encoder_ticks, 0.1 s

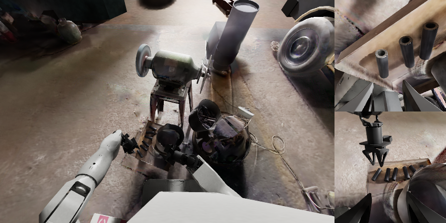R joints 15 -17 36 94 8 -8 25, 332 95 223, 38 78 -49, 90 -44 0, 47. L joints 5 30 -27 -57 112 54 -43, 373 297 48, -18 -38 -91, 60 -77 21, 39. Torso joints -380. Base. Camera 161 59 1050, 47 2 -88, 2 -100 -1
2217,1849,2457,3112,2140,1956,2332,47,2100,2385,1739,1395,3319,2663,1554,39,-380,0,0,2048

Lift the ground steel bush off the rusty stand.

2217,1849,2457,3112,2140,1956,2332,47,2100,2385,1739,1395,3318,2663,1557,39,-382,0,0,2048
